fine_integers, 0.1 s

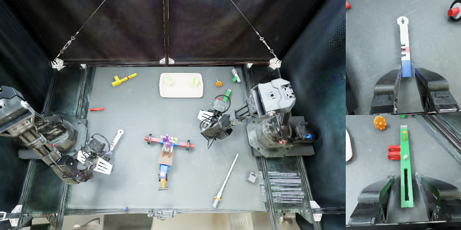R 129 -254 21, 72 -42 -56, -46 -89 7, 35. L -71 260 35, 62 -29 -73, -42 -91 0, 16. Camera -319 -5 974, 41 -2 -91, -2 -100 2
12871,-25371,2050,24861,-5595,12988,3526,-7055,26037,3531,27162,-6044,10752,1636

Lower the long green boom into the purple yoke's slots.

12872,-25386,2031,24855,-5593,12989,3077,-7026,26045,3548,27161,-6040,10774,0
